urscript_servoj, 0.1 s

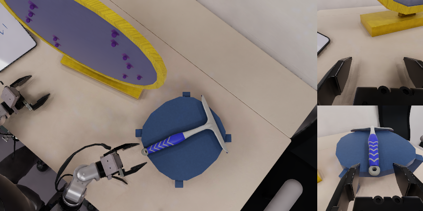R joints -26 -4 -10 -38 24 64 -45, 343 -234 144, 85 -48 -21, -49 -87 0, 53. L joints 5 15 10 -14 -9 12 -17, 307 195 27, 96 -12 -25, -14 -99 -5, 86. Camera 326 -310 1189, 16 12 -98, 62 -78 1
servoj([-0.4545, -0.0688, -0.1814, -0.6615, 0.4246, 1.1175, -0.7794]) # right
rq_move(98) # right
servoj([0.0862, 0.2610, 0.1750, -0.2408, -0.1571, 0.2164, -0.2919]) # left
rq_move(0) # left

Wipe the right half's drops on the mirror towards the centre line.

servoj([-0.4555, -0.0688, -0.1812, -0.6610, 0.4242, 1.1171, -0.7794]) # right
rq_move(99) # right
